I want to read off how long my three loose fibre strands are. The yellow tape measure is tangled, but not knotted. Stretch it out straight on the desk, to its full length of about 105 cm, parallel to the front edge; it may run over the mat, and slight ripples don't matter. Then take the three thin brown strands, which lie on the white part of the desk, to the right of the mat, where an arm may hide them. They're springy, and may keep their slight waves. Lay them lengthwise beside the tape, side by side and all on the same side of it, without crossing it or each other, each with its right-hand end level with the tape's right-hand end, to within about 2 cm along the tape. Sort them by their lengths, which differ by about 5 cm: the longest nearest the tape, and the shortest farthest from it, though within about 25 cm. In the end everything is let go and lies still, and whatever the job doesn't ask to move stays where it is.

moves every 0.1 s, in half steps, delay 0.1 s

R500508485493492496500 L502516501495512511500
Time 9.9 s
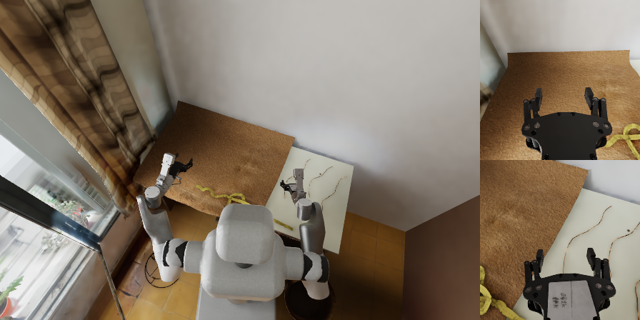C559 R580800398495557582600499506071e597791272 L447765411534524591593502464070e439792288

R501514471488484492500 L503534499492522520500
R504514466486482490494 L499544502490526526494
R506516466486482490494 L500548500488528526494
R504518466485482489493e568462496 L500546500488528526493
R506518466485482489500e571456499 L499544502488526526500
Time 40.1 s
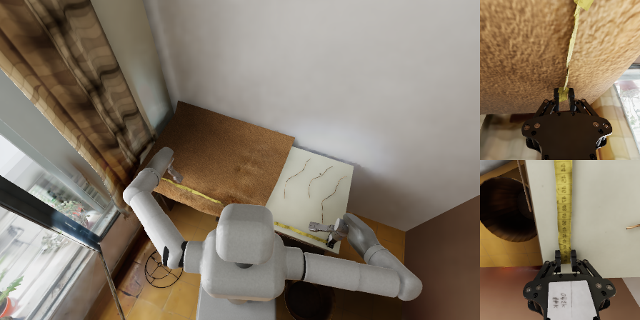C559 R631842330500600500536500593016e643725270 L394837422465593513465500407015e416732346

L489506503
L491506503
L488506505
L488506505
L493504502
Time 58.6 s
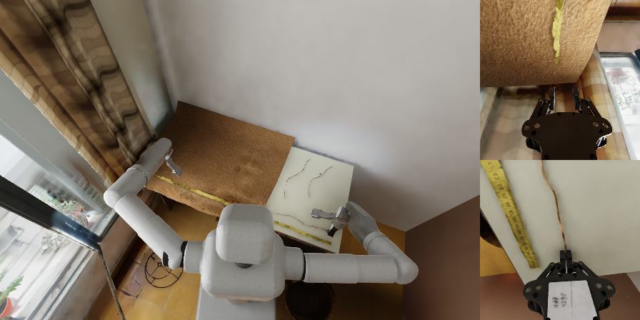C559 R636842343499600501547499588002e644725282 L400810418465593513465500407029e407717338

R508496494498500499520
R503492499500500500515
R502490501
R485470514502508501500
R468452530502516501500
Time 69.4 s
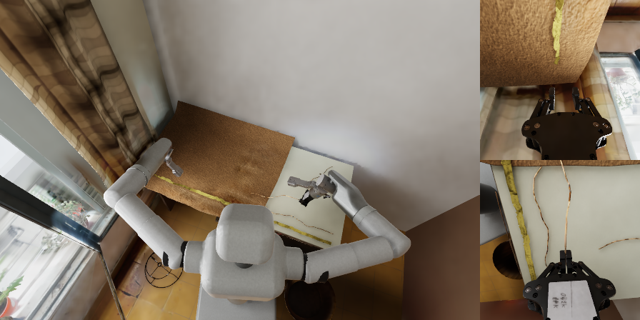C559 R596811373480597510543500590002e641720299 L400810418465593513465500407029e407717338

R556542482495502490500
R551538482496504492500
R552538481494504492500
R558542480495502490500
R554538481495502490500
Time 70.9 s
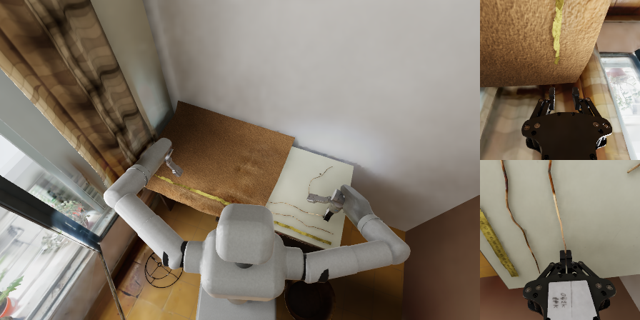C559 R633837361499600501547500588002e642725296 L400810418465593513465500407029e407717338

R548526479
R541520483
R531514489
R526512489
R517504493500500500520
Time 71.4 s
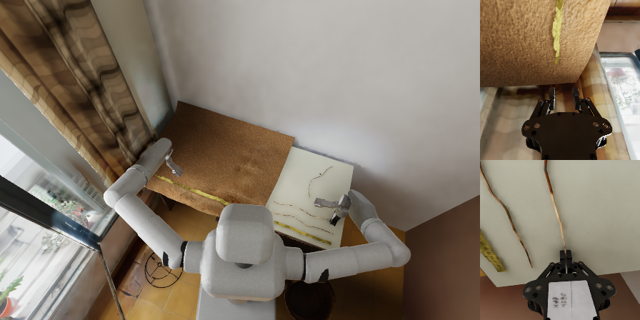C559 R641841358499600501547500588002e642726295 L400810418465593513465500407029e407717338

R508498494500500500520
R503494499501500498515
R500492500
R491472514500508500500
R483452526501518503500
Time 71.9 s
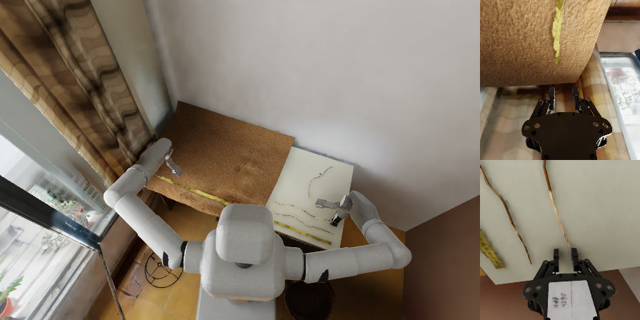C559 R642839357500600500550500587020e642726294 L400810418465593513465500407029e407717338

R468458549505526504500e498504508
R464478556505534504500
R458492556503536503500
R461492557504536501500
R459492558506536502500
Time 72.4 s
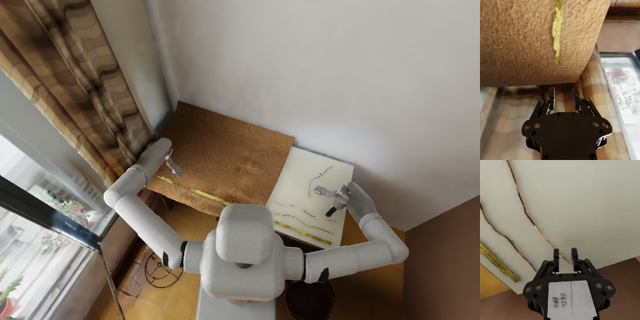C559 R634833369498600504574499567020e641727299 L400810418465593513465500407029e407717338

R459492557503536503500
R460492555503534503500
R461490559506536502500
R463492553503534503500
R466494544503526503500
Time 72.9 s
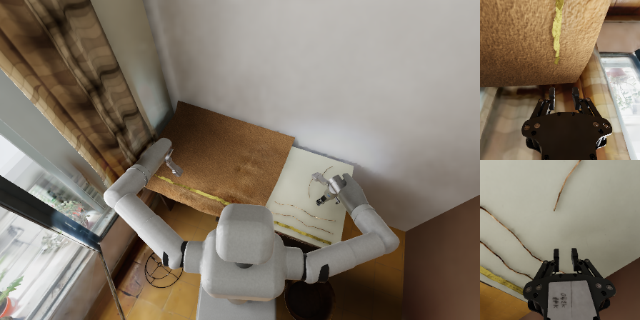C559 R624830383498600508592499538020e638731307 L400810418465593513465500407029e407717338

R472496537504522501500
R483500520502512501500
R486500517499508502500
R488498519499512502500e492492520
R485498522502512501500e492490520
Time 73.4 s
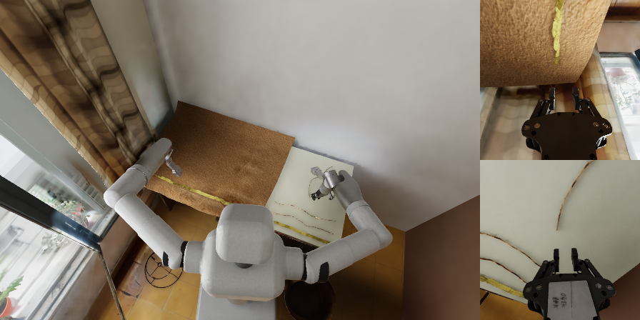C559 R619830389497600509597500525020e636734311 L400810418465593513465500407029e407717338

R492496519503508499500
R491498514502508501500
R491498516502508501500
R489498515502508501500e493488517
R490498514502506501500e492484519
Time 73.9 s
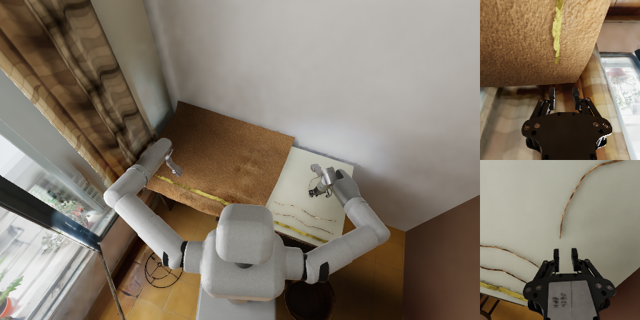C559 R617829392498599511599500517020e635733314 L400810418465593513465500407029e407717338

R500498508
R501498504
hold
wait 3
R498520508494500500500
R497538516488500498500
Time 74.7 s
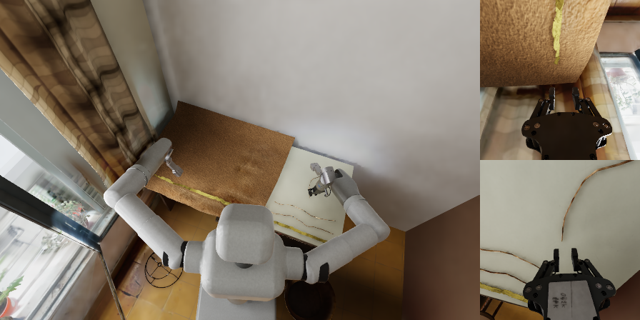C559 R617830394498599510599500516020e633732318 L400810418465593513465500407029e407717338

R497548516486500498500
R498546512488500498500
R501540504490500497500e467502540
R500532500494500498500e473496532
R504520501
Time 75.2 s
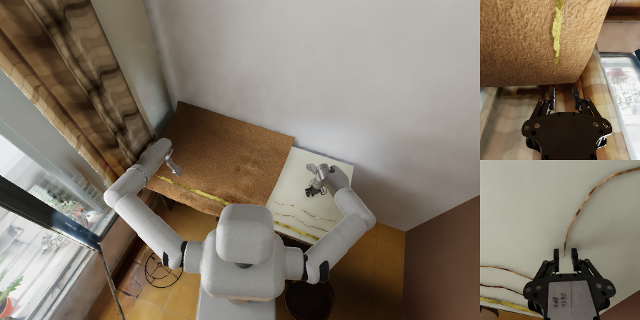C559 R616840396500600501599500516020e625735327 L400810418465593513465500407029e407717338

R504514501
R500512500498500499493
R499512497498500499493
R499512497500500500490e490490512
R501512498500500500494e492488512
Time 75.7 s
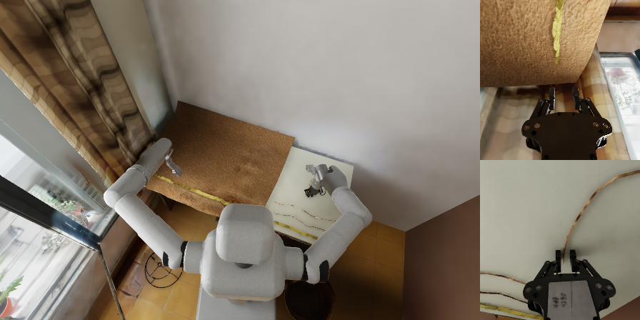C559 R617843397500600501599500515011e623735330 L400810418465593513465500407029e407717338

R499510497498498499490
R493510496500498500494
R493508496
R495508496
R495506496e493490510
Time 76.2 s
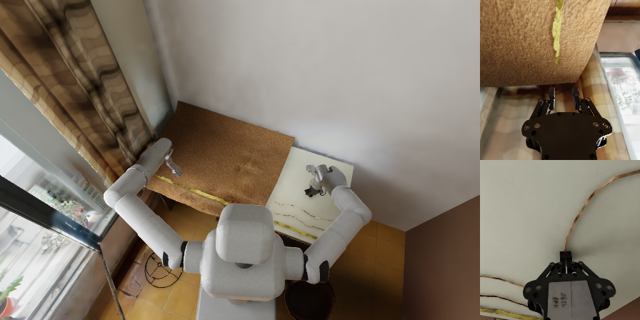C559 R617843397501600501599499516002e623733331 L400810418465593513465500407029e407717338

R495506496e490486512
R493482496504494501500
R489456496508492502500
R475438501513484506500
R457436503515474511500
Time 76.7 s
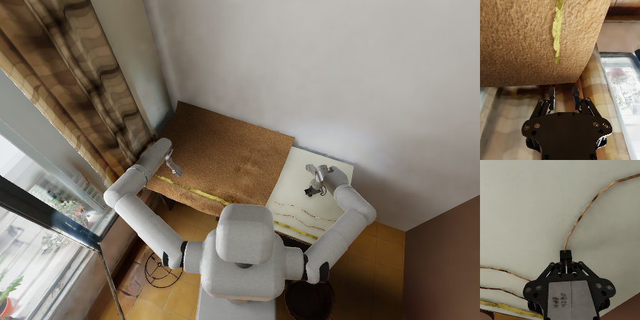C559 R615837397499600506598500522002e625727328 L400810418465593513465500407029e407717338

R435436501517468514500
R431434500517466514500
R425434498514466515500
R427432498515466513500
R427434498517466514500
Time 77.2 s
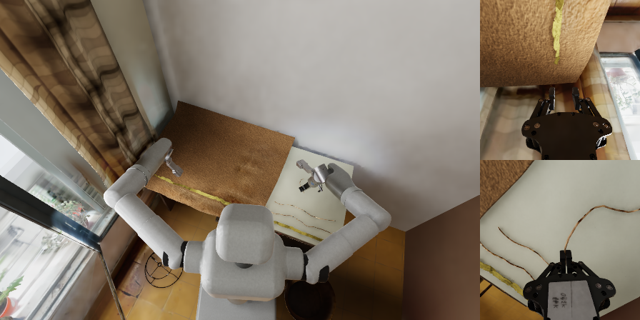C559 R597821397484597517586506550002e631719321 L400810418465593513465500407029e407717338

R425434498516466515500
R427434498517466514500
R427434500517464514500
R425434498517464514500
R429434499517466514500
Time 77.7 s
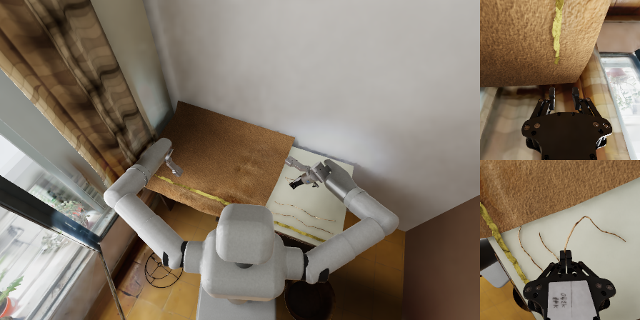C559 R578805397466591523566506575002e633714317 L400810418465593513465500407029e407717338

R427432500517466514500
R427432500517466514500e501500498
R425432500515464513500e499502504
R425434498514466515500
R456462501510480507500
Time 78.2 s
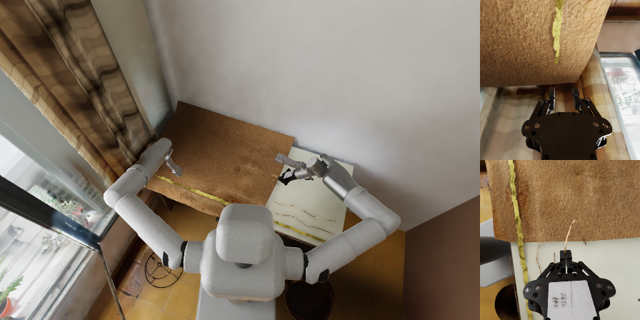C559 R560788396448582521539501592002e633712316 L400810418465593513465500407029e407717338

R485486502504494501500
hold
hold
hold
hold
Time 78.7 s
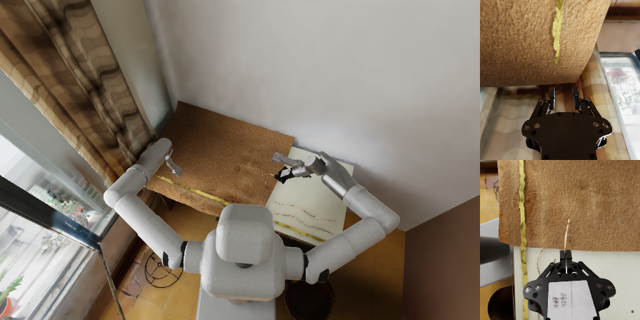C559 R558786397447582521537500593002e633711316 L400810418465593513465500407029e407717338

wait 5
R525516493497500495500
R550532486495502490500
R560538487495504490500
R560538487495506488500
R563540486495504488500
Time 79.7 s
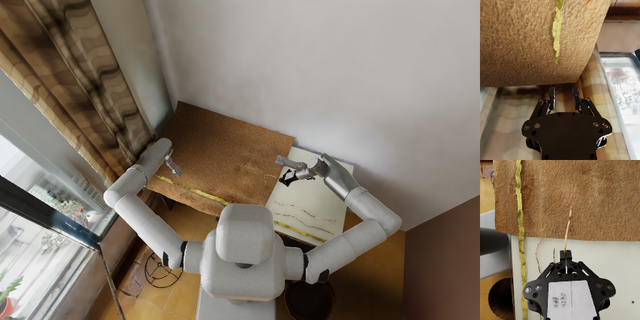C559 R567793394453586519537500593002e634712315 L400810418465593513465500407029e407717338

R559536485495504490500
R561536485493504489500
R565538487493504487500
R560536487495506488500e509514486
R559538485495506488500e509516486
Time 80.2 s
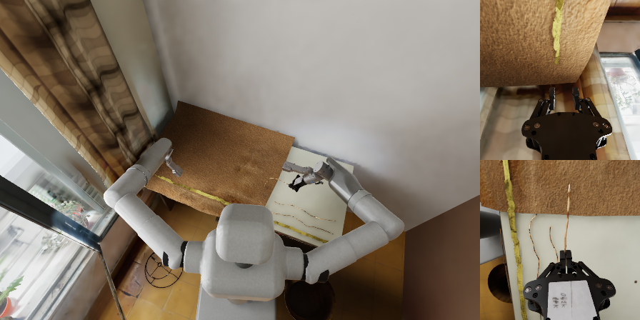C559 R582802390463591516539500592002e636713312 L400810418465593513465500407029e407717338

R562540483493504489500
R557538484493504489500
R561538485495504488500
R564542482493504487500
R560538483493504489500
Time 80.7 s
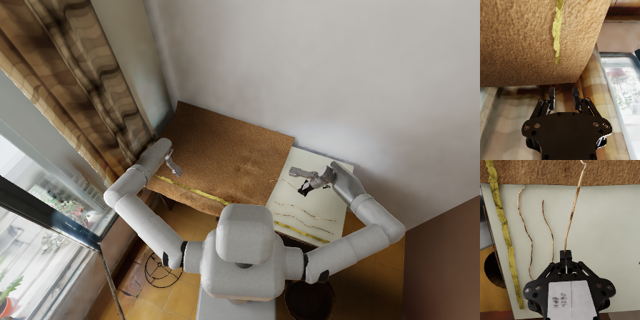C559 R596810387473595512541500591002e637715310 L400810418465593513465500407029e407717338

R560538483495504488500e507518492
R564542482495504488500e507522490
R558540482493506489500
R557538484493504489500
R562540482493504487500
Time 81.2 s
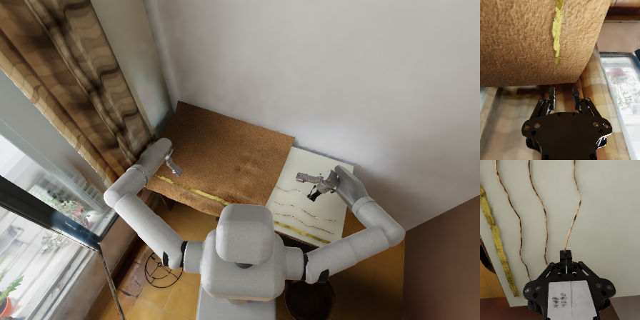C559 R609819383482598508544500590002e638718309 L400810418465593513465500407029e407717338

R558538480493504487500
R558538482493504487500
R562540483494502486500e503522499
R560538483493502487500e503524499
R557538480495506490500
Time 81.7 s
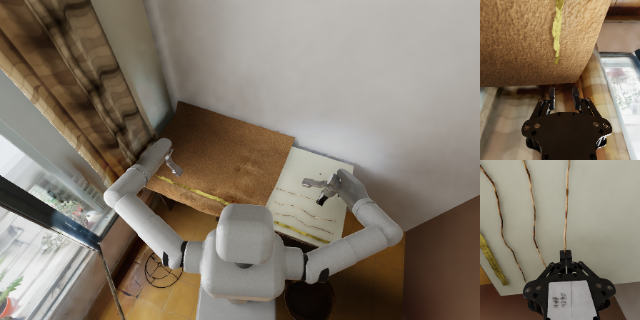C559 R623828379494600503545500589002e637721310 L400810418465593513465500407029e407717338

R563540480495506488500
R550532482495502490500
R545530483495500494500
R549530484
R560534477
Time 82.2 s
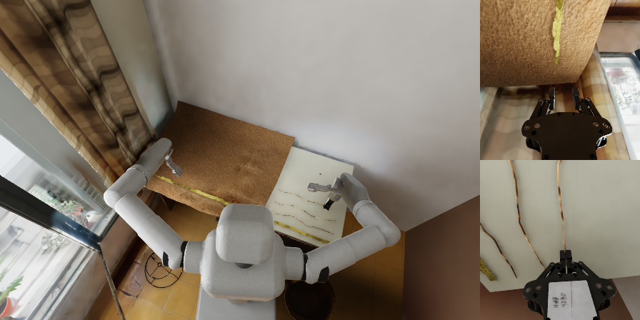C559 R635836376499600501546500589002e637724310 L400810418465593513465500407029e407717338

R560532475e507522483
R553528477e507520483
R540522479
R532516485
R529512488
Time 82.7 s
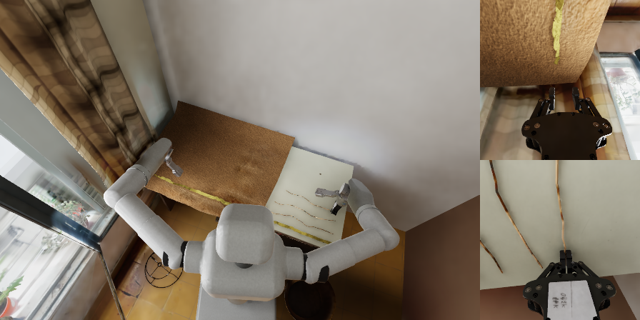C559 R645841372499600500547500589002e638727308 L400810418465593513465500407029e407717338

R519504491501502498520
R513498493500502500520
R508494496500502500515
R506492495
R504450493
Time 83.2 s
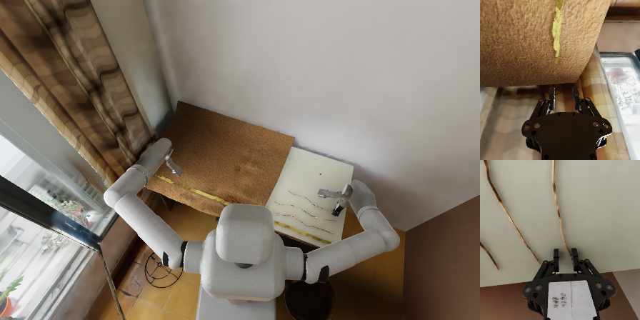C559 R647841371500600501547500588020e639726305 L400810418465593513465500407029e407717338

R501408490
R496386486508500509513
R489386476513500519513
R491388468514502521521
R489390469514502521514
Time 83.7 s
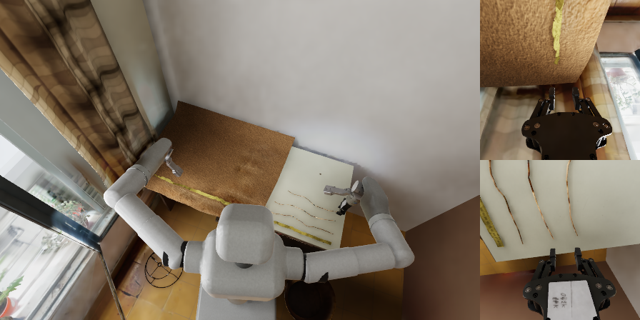C559 R645815365490599504547501588036e643722291 L400810418465593513465500407029e407717338

R493434483511502512509
R501478498505502504500
hold
hold
hold
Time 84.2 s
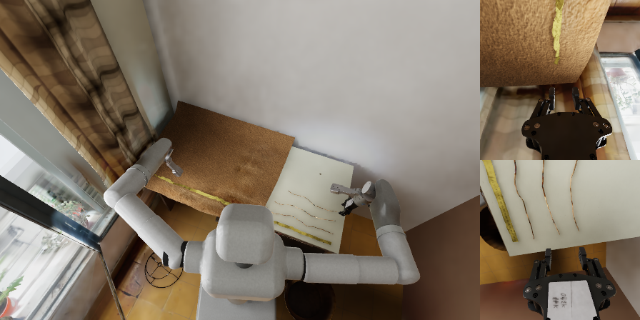C559 R644807363485598509547500588045e644723281 L400810418465593513465500407029e407717338

hold
hold
hold
hold
hold
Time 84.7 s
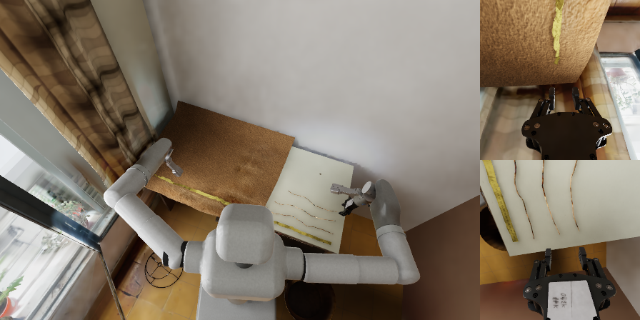C559 R644807363485598509547500588045e644723281 L400810418465593513465500407029e407717338

hold
hold
hold
hold
hold
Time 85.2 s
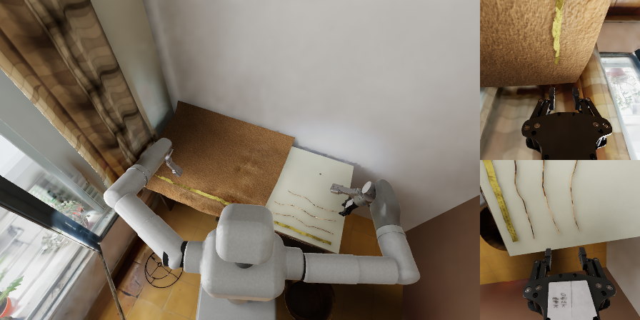C559 R644807363485598508547500588045e644723281 L400810418465593513465500407029e407717338

hold
hold
hold
hold
hold
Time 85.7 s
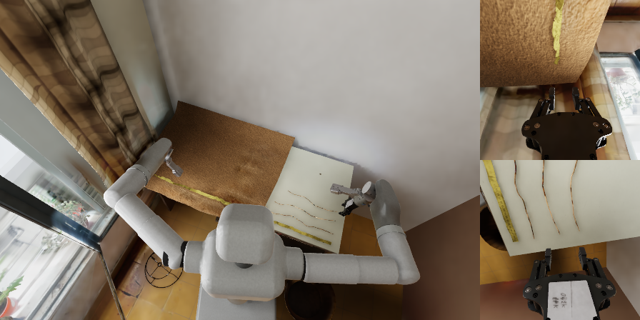C559 R644807363485598508547500588045e644723281 L400810418465593513465500407029e407717338

done
